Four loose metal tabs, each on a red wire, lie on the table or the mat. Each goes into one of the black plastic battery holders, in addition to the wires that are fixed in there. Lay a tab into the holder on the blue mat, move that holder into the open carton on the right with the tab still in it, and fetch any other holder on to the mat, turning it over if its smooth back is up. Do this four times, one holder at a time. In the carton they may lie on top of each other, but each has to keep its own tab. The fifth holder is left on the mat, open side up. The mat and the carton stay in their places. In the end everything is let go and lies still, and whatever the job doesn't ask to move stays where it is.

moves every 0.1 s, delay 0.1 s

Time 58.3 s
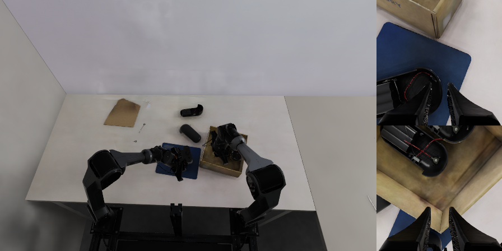C557 R540733359497599510529511405023 L502747349543589514522505403020

L465471521502503508500
L452486528503504510500
L439500534502505513500
L431507537501506515500
L425509539500507516500
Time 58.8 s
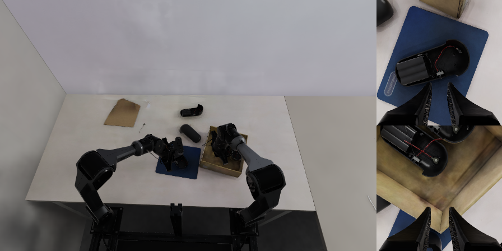C557 R540733359497599510529511405023 L483742360531594514517509402020

L424510541498507516500
L424512541497507515500
L424513539495507514500
L423513538495508513500
L423513538494508512500
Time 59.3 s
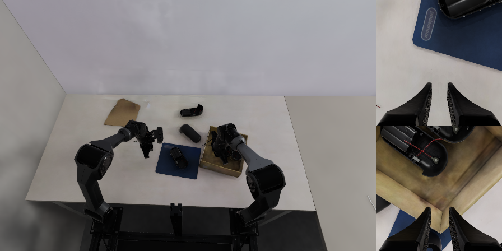C557 R540733359497599510529511405023 L453748378514598510508509401020

L429511535494508510500
L436510530494508509500
L451507521495507507500
L464504514496506505500
L479501506497504503500
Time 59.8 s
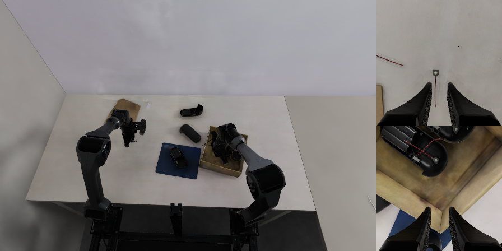C557 R540733359497599510529511405023 L431754391505600504499504400020

L489499501498502502500
L494498498
L495498498
L495498498
L495498498
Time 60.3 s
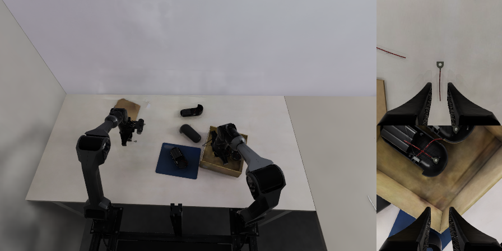C557 R540733359497599510529511405023 L429754391505600503498503400020

L496498499
L497499499
hold
hold
hold
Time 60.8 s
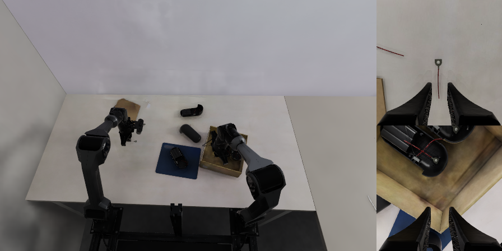C557 R540733359497599510529511405023 L428754391504600502497502400020

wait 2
L499507501
L497515501500498500500
L497520502
L497523502
L498520501
L499517500
L500511500
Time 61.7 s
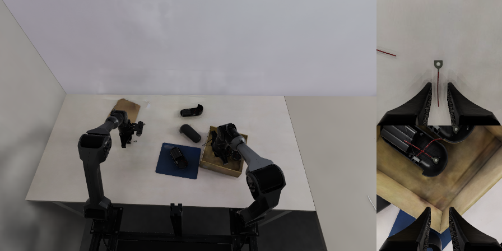C557 R540733359497599510529511405023 L427761391503600501498501400020

L500506501
L500505500
L500505500
L501505500
L501505500
L500505500
L500505500
L500505500
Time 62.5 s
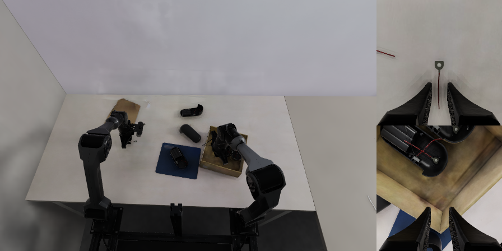C557 R540733359497599510529511405023 L427761391503600502499502400020

L500505499
L501505499
L501504499500500500490
L500503499500500500490
L500503497499500500486
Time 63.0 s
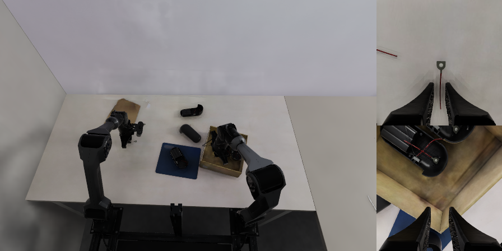C557 R540733359497599510529511405023 L427761391503600503499503400010

L500502498499500500491
L500503499
L501503499
L503497498
L505490497
L508479495
L511468494
L512465494
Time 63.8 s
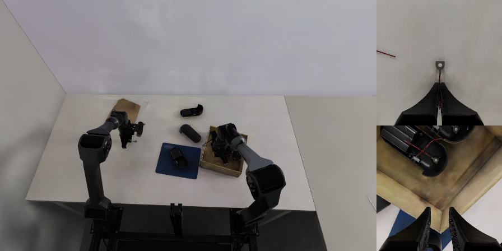C557 R540733359497599510529511405023 L428758390503600501499501400001

L511467497
L507477499
L504484500
L503488501
L503489501
